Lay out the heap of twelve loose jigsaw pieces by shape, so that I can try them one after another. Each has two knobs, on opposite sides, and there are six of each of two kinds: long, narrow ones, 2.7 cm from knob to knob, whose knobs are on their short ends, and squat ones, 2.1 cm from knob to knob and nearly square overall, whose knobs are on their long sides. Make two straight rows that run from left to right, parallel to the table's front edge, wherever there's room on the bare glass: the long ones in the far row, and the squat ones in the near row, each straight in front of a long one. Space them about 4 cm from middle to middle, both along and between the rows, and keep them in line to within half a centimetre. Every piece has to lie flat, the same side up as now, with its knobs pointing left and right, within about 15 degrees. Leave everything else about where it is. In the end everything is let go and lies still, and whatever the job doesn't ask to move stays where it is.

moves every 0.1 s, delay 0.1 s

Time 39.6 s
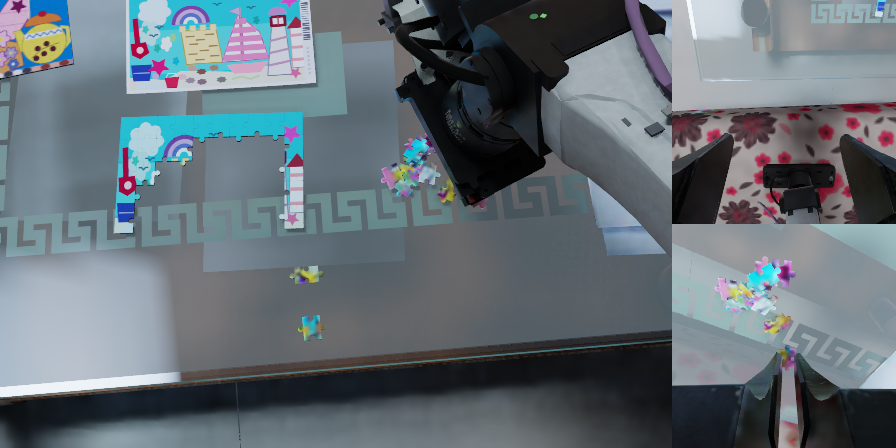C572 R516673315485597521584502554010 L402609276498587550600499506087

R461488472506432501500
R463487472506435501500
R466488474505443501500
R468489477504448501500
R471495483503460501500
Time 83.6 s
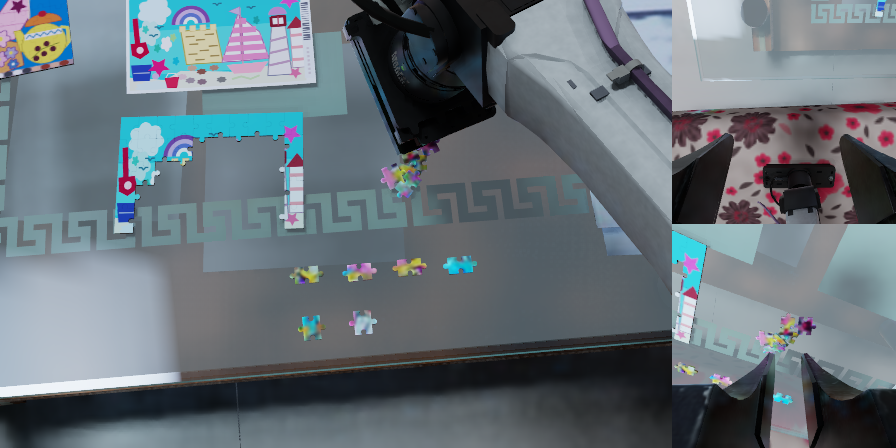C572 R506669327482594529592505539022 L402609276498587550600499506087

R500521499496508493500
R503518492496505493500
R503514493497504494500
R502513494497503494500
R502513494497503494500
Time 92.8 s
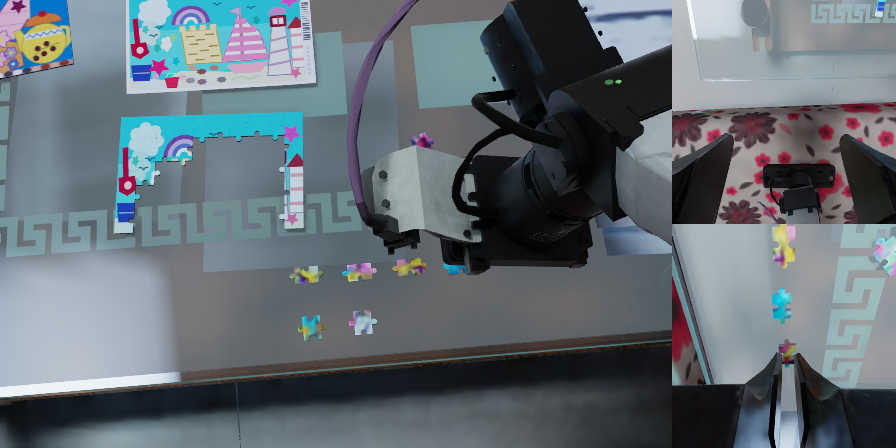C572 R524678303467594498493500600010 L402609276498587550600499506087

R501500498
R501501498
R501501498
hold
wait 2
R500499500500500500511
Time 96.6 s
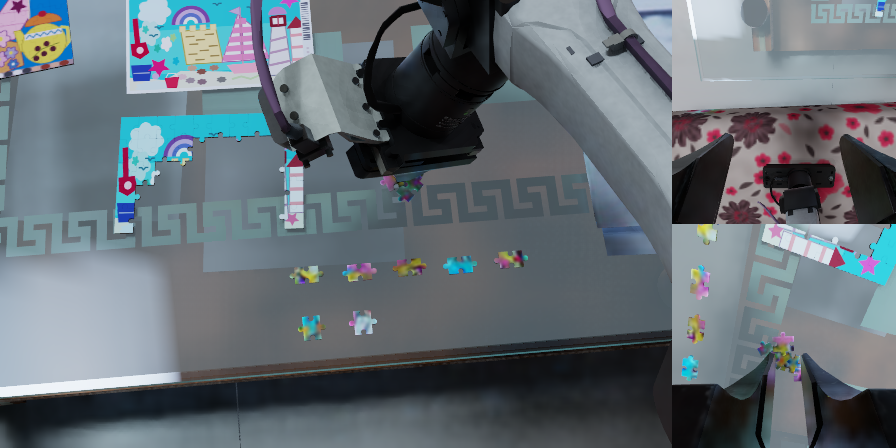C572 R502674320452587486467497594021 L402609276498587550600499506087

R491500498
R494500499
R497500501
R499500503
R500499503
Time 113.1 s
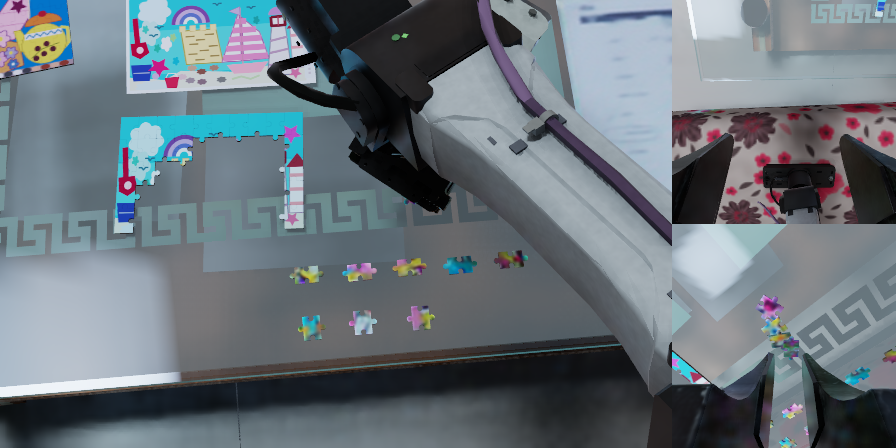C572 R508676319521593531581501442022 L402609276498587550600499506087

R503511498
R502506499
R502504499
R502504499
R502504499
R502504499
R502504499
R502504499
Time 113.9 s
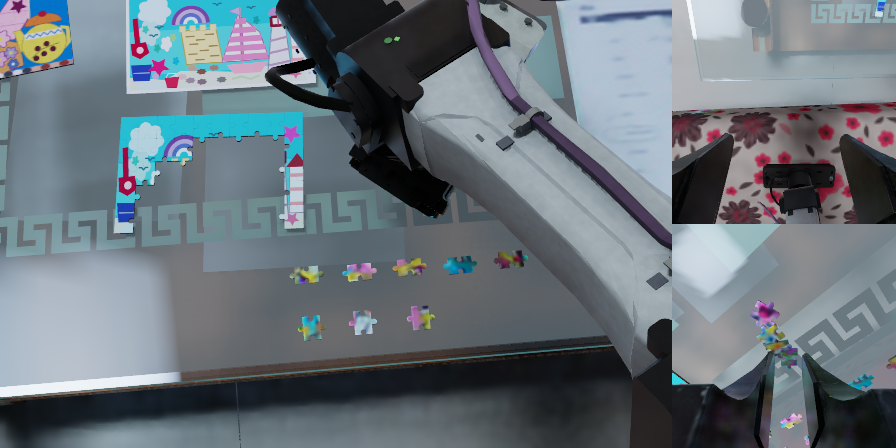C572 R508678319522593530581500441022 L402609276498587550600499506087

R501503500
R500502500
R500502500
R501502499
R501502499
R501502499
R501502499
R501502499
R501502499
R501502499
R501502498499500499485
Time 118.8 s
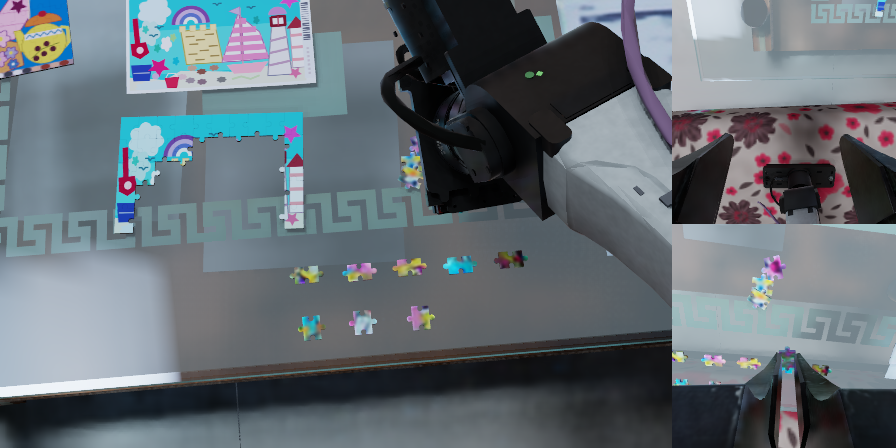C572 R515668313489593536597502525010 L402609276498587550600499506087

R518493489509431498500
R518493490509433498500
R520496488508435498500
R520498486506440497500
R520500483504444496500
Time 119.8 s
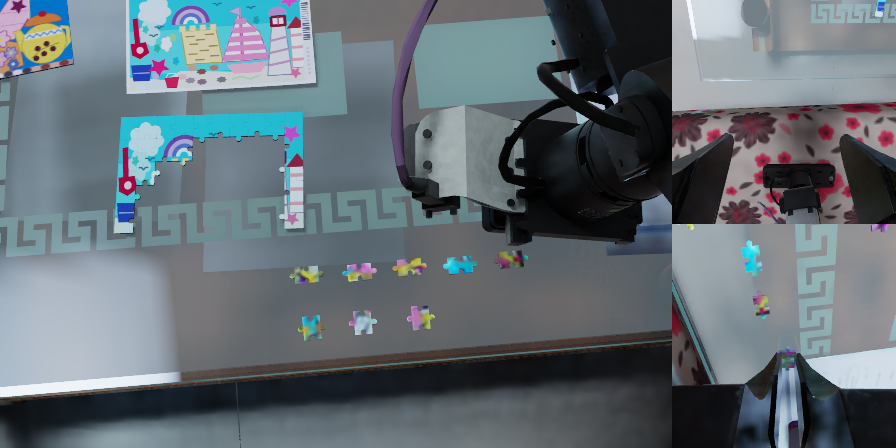C572 R531668307468594510499489599010 L402609276498587550600499506087

R505528489491494498500
R504532489490497498500
R504531488489499499500
R504522490492500500500
R503516491494501500500
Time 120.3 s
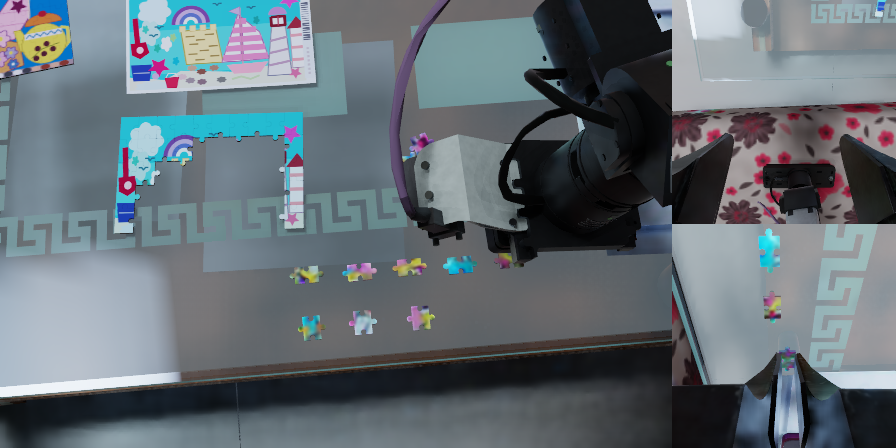C572 R532675306471596501490496599010 L402609276498587550600499506087

R503511492495501501500
R502510492495501501500
R502510492495501501500
R502510492495501501500
R502509492496501501500
R502507492497500501500
R501505494
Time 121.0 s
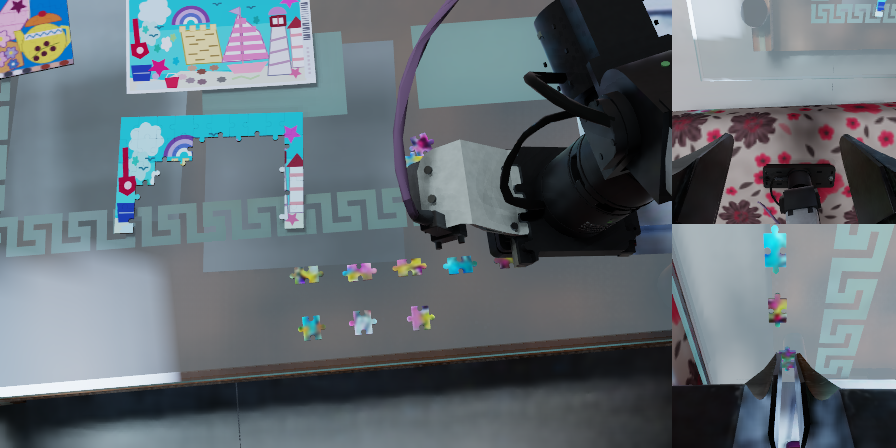C572 R533677304471596498491499600010 L402609276498587550600499506087

R499501498
hold
hold
hold
R500499501500500500514
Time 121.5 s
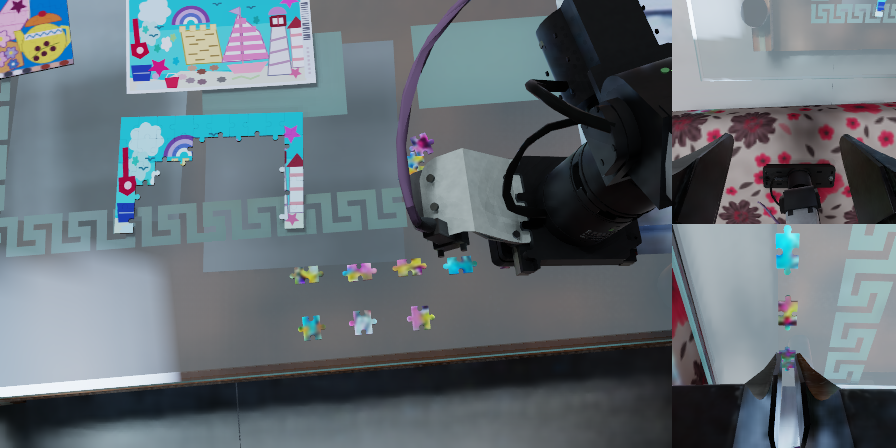C572 R533678303470595497491501600010 L402609276498587550600499506087

R500499501500500500511
R500499501500500500508
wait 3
R499490503503500501500
R498481505506500501500
R498474506508500502500
R498466508511500503500
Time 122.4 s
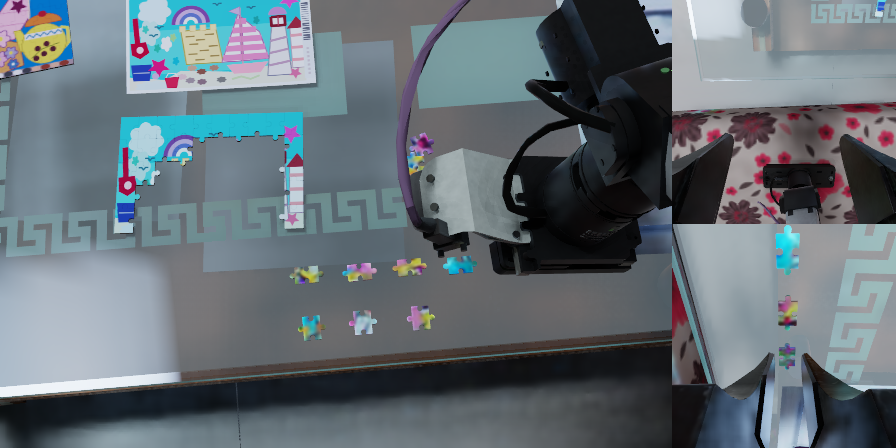C572 R533678303470595497491501600022 L402609276498587550600499506087

R493468512509514503500
R489476516506527502500
R483485521503547502500
R479487529503562501500
R473490532503567500500
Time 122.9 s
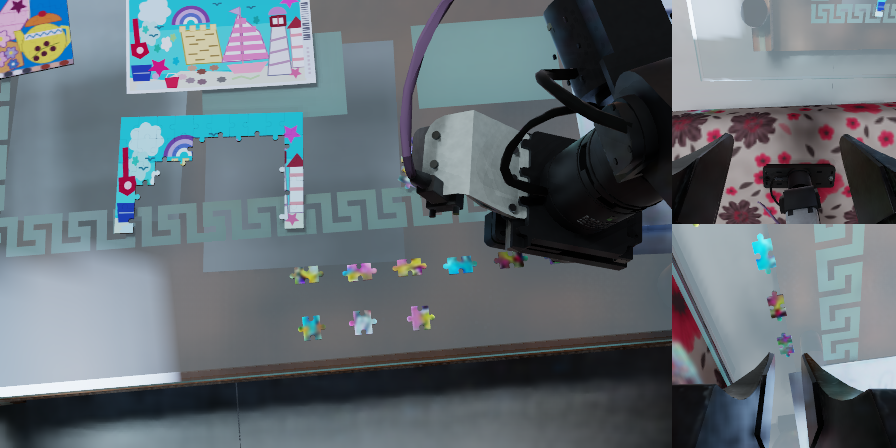C572 R532672304469595505517500599022 L402609276498587550600499506087

R471494532502568499500
R471496531501567499500
R471496531502566499500
R472495530503564499500
R473495527502561498500
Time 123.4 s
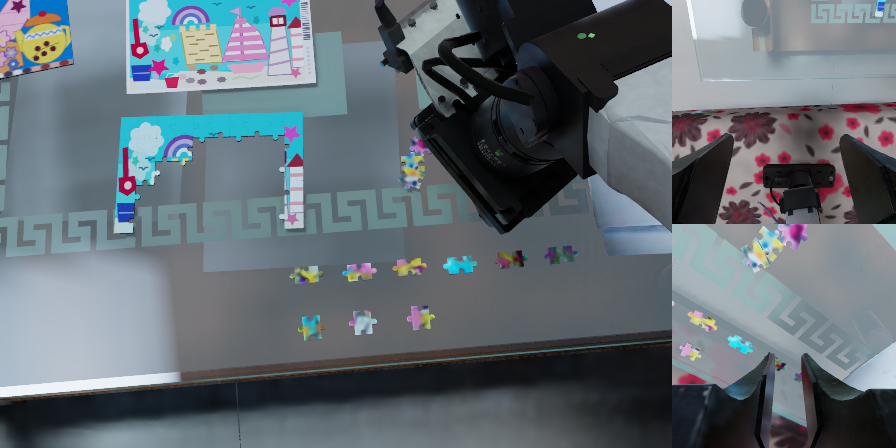C572 R520672313481596520579503561022 L402609276498587550600499506087

R474496524501554498500
R476498522501548498500
R478501522502536498500
R479503524504525499500
R487506517503516497500
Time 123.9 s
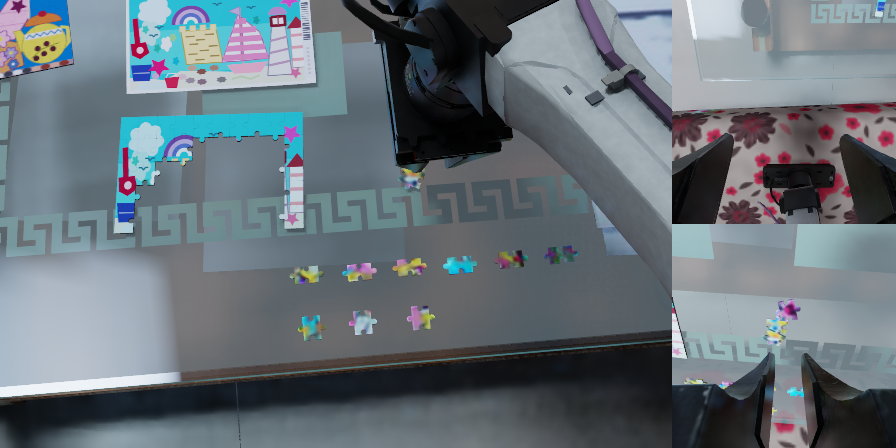C572 R508672324492596526600506508022 L402609276498587550600499506087

R495507509502510496500
R499504504502506496500
R499500503503504496500
R499498505505503496500
R499498506505503496500
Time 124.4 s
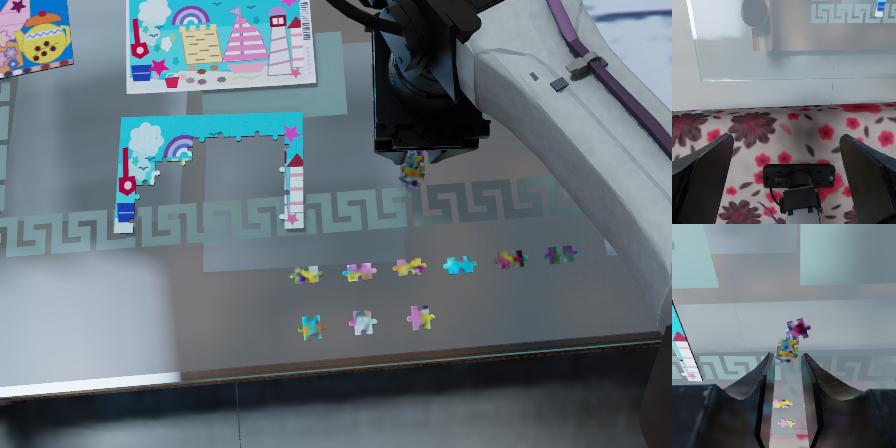C572 R507675325494597524600505502022 L402609276498587550600499506087

R498498506505503496500
R498498505504503497500
R498498505504502497500
R499498505503502498500
R500498505503501499500
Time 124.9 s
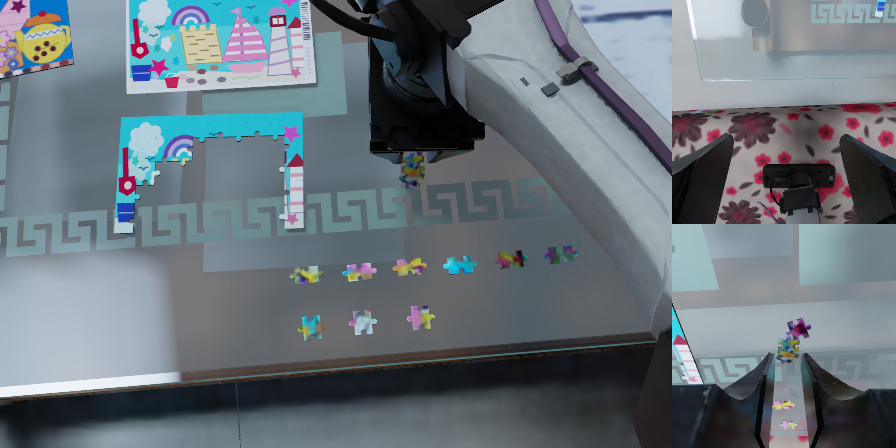C572 R507675325498596527600502500022 L402609276498587550600499506087

R500499504
hold
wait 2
R499505500499500500500
R499510500498500499500
R499513499
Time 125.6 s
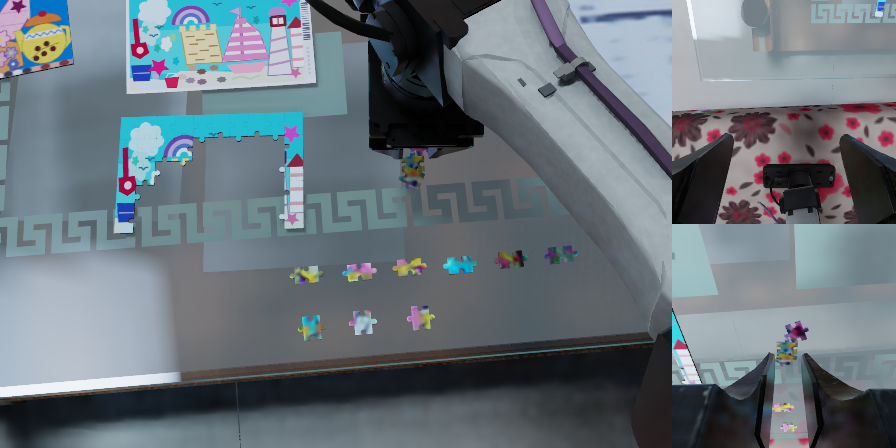C572 R507675326499596527600501500022 L402609276498587550600499506087

R499513498497500499500
R500509498
R500507498
R499503499
R499502499
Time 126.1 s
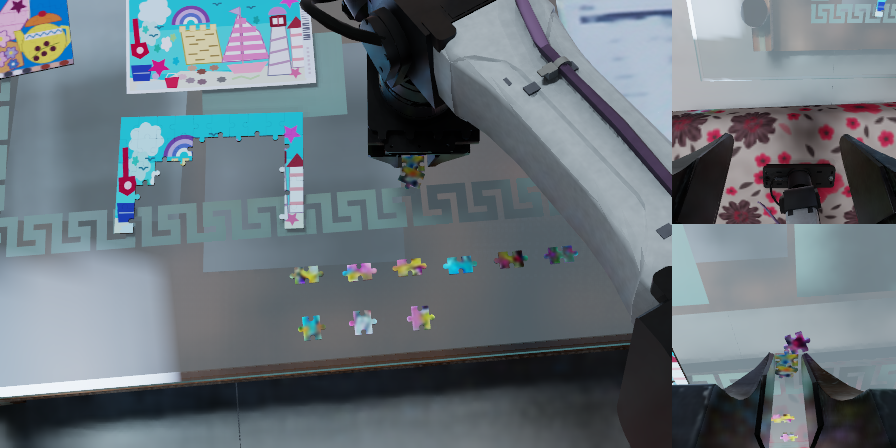C572 R507679326500597525600500499022 L402609276498587550600499506087

R499502499
R499502499
R499502499
R499502499
R499502499
R499502499
R499502499
R499502499
R500502499
R500502499
R499502499
R500502499499499500488
R500502499499499500488
R499502499499500500492
R499502499499499500495
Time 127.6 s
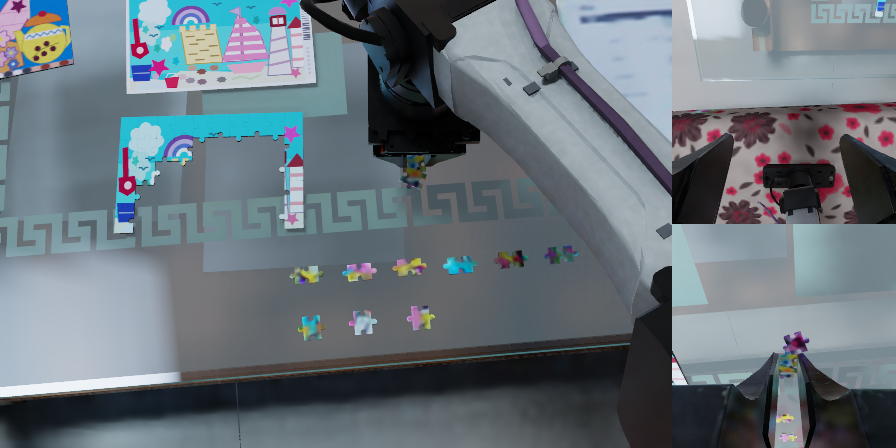C572 R507679326501597525600499499015 L402609276498587550600499506087

R499502499499499500495
R499502499499499500495
R499496500500500501505
R498491501502500501500
R498483502503500502500
R497475503505500503500
R497475503505500503500
R497476503505500503500
R497476503505500503500
R497476503505500503500
R497476503505500503500
R497476503505500503500
R498476503505500503500
R499478503504500503500
R500484503503500502500
R501494501
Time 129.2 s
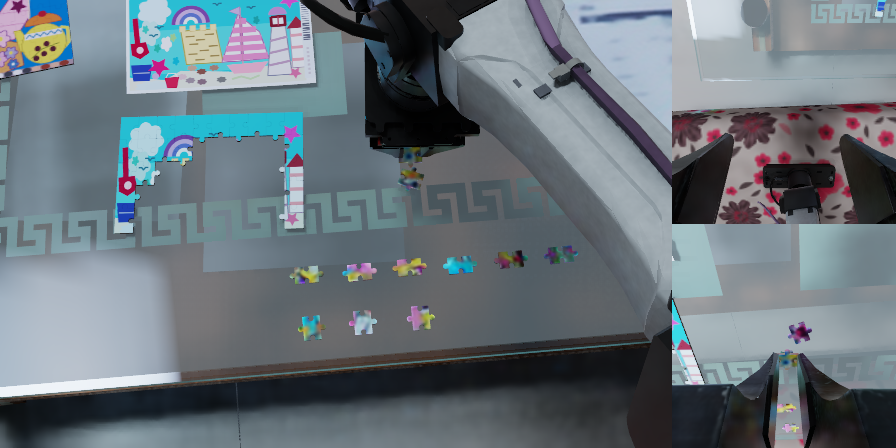C572 R506673326499596529600501500015 L402609276498587550600499506087

R502501501
R502503500
R502503500
R502503500
R502503500
R501503500
R501503500
R501503500
R501503500
R500503500
R498490497504487501500
R497477495508474503500
R497473488510456503500
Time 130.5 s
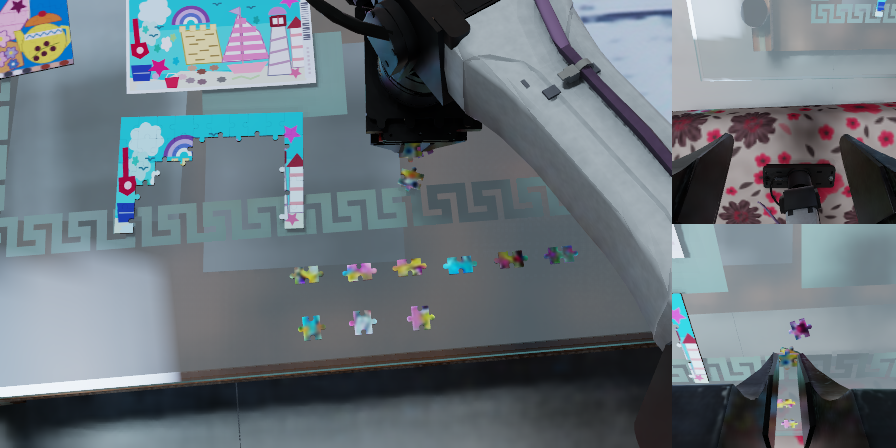C572 R507673325496596529600501508015 L402609276498587550600499506087

R495466487513443504500
R496472481514437503500
R499483474512436500500
R503493468510436498500
R503496467510437497500
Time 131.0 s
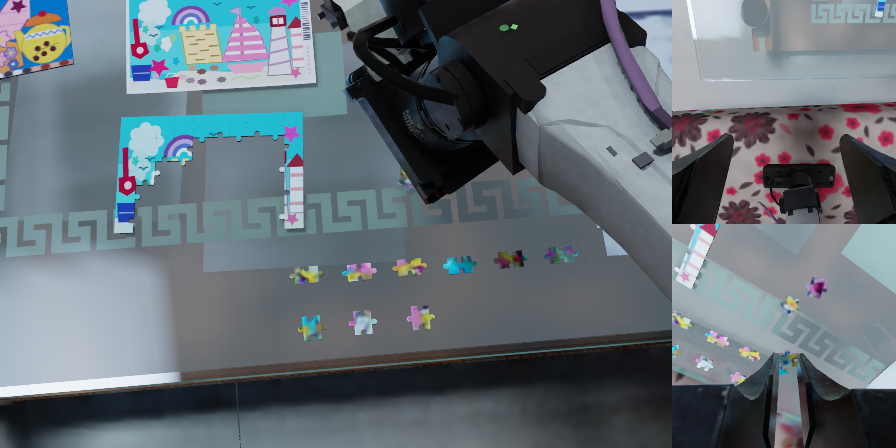C572 R509665315477594527577500564015 L402609276498587550600499506087

R502497465509439498500
R501497465509441498500
R500500468508447498500
R501504468506453497500
R501514470502465496500
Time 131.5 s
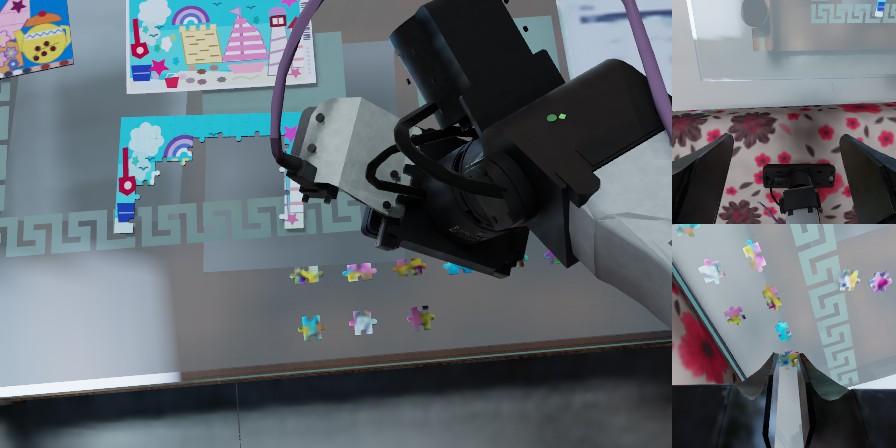C572 R513666300468594512514492599015 L402609276498587550600499506087

R502521472497475495500
R502525478495484495500
R502526484493490496500
R503529486492494496500
R503533486490496495500
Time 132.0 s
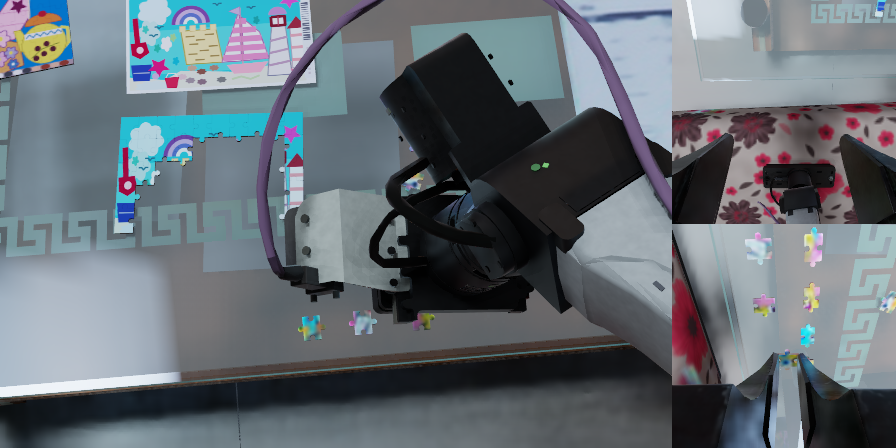C572 R513671295471595506495492600015 L402609276498587550600499506087

R503527487492497496500
R501519489494498498500
R500512490496498499500
R500511490496498499500
R500511490496498499500
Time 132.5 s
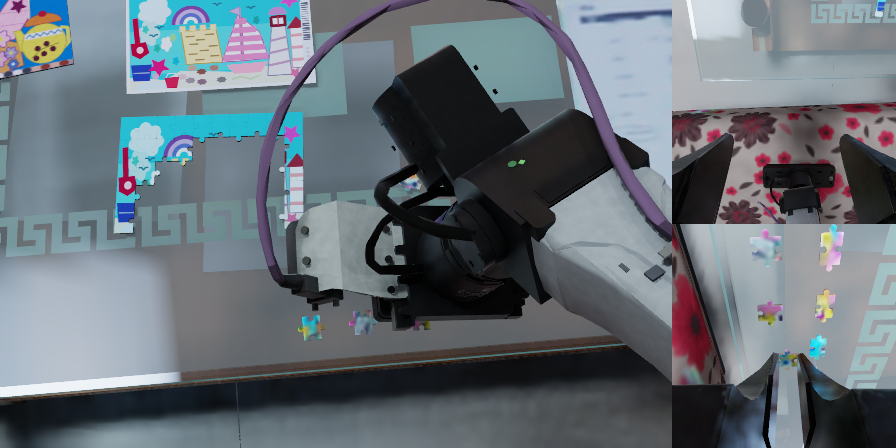C572 R514675294474596501493497600015 L402609276498587550600499506087

R500511490496498499500
R500510492496498499500
R500507495497498500500
R500504497
R500501498
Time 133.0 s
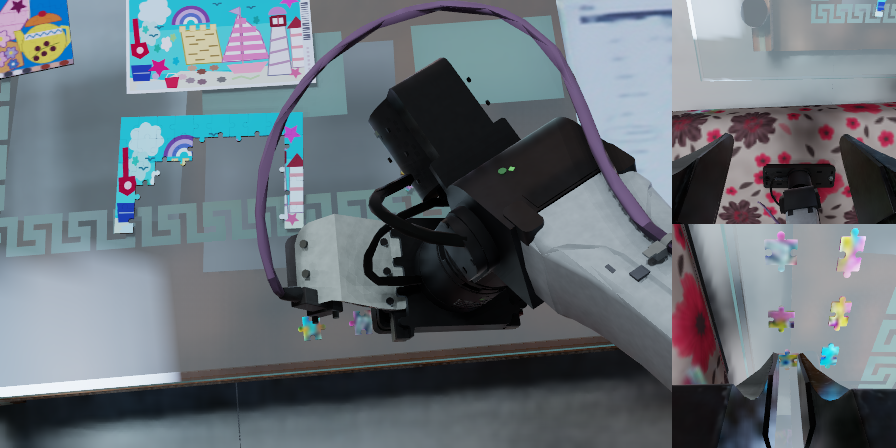C572 R514678292474597498492500600015 L402609276498587550600499506087

hold
hold
hold
R501499501500501500514
R501499501500501500512
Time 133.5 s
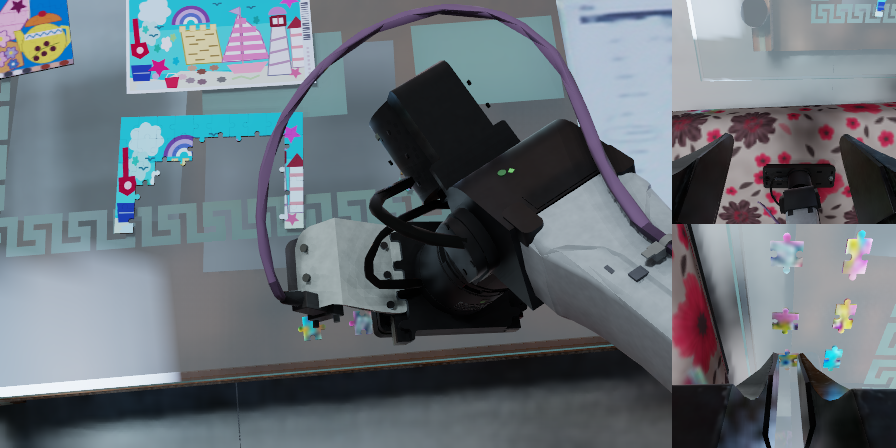C572 R514678292474597497491501600017 L402609276498587550600499506087

R500499501500501500508
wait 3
R499490502503501501500
R498481504505500503500
R497473505508500504500
R497466507510500506500
R496469511508513505500
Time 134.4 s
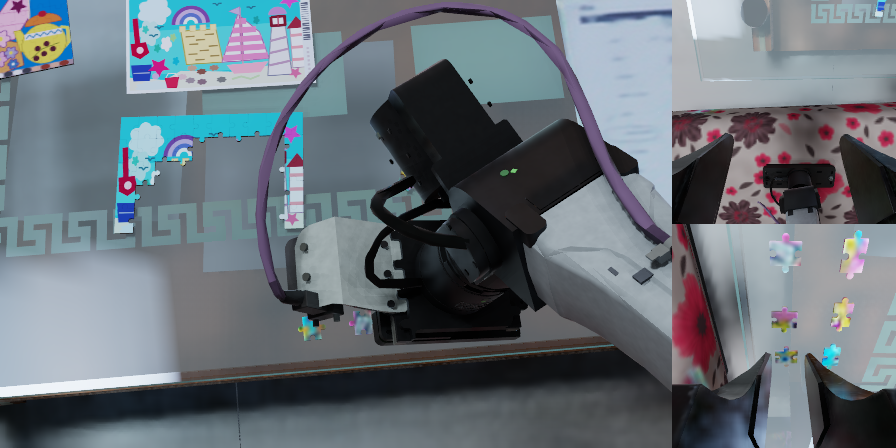C572 R514676292473596499491499600027 L402609276498587550600499506087

R496478515505526504500
R497487521502544503500
R497489529502558503500
R495490536503564502500
R496493539503567501500
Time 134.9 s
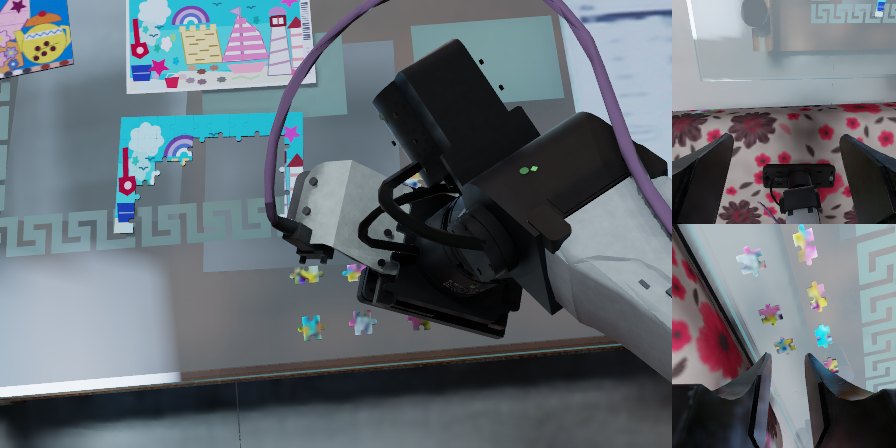C572 R512672294471595508528500596027 L402609276498587550600499506087

R498495539502568500500
R500495539502569500500
R501494539502569500500
R504495537501568499500
R506496534501565499500
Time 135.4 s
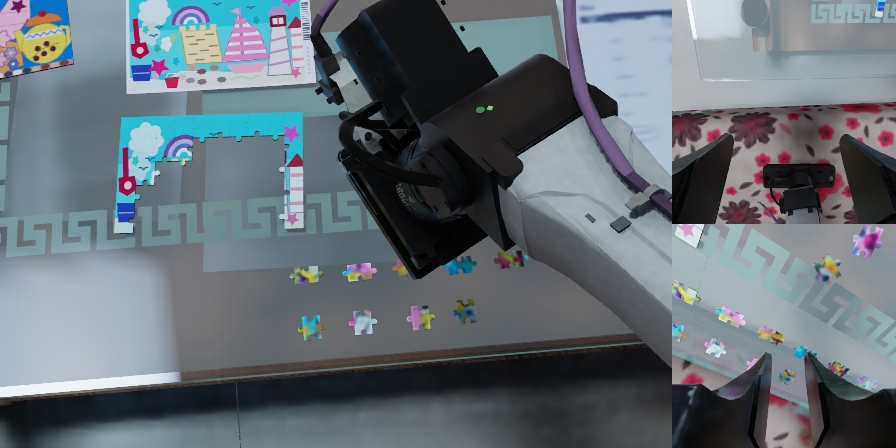C572 R507671307484596525590504543027 L402609276498587550600499506087

R508497531500562498500
R508497528500555498500
R508497529500549497500
R507500528501537497500
R506503528502527497500
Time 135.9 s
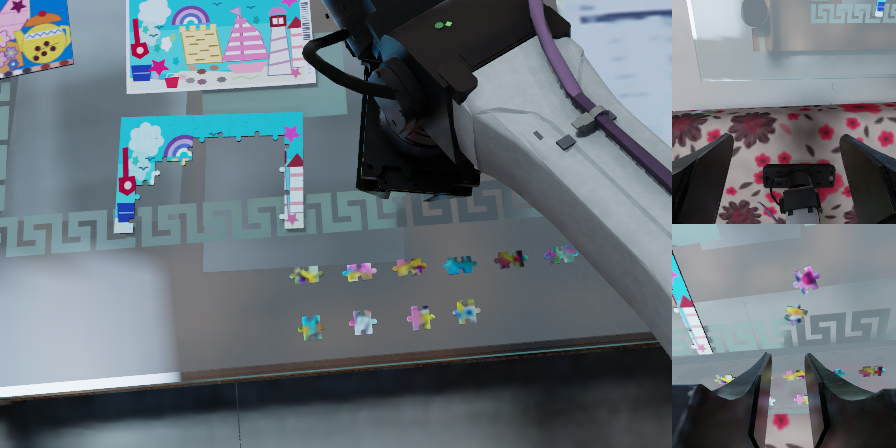C572 R504672318498596527599507485027 L402609276498587550600499506087

R509507519501517496500
R512509511500511495500
R514505507500508494500
R513501507502506495500
R512498508503505495500
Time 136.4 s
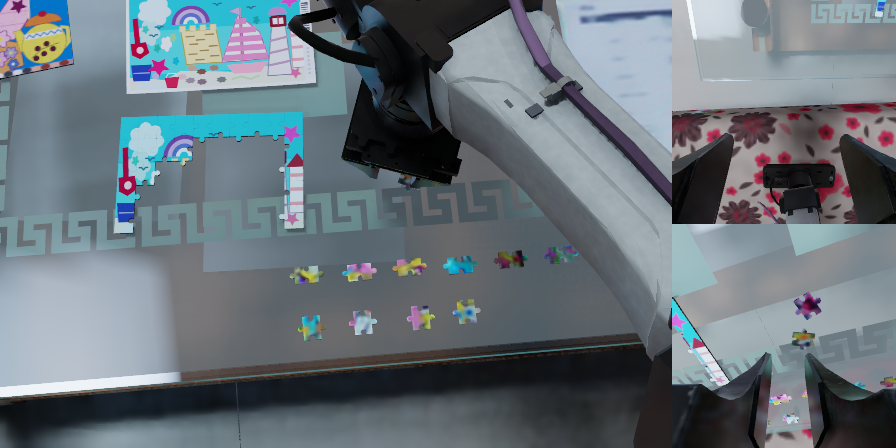C572 R503675321501597524596506474027 L402609276498587550600499506087

R512497509503505495500
R512497509503505495500
R512497508503505495500
R511498507503504496500
R508499505502502497500
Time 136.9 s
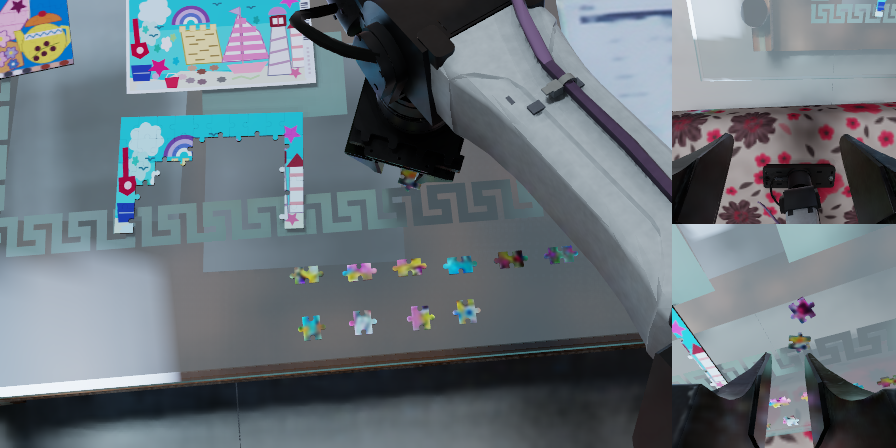C572 R505674322504596526596504471027 L402609276498587550600499506087

R504500503
hold
hold
hold
hold
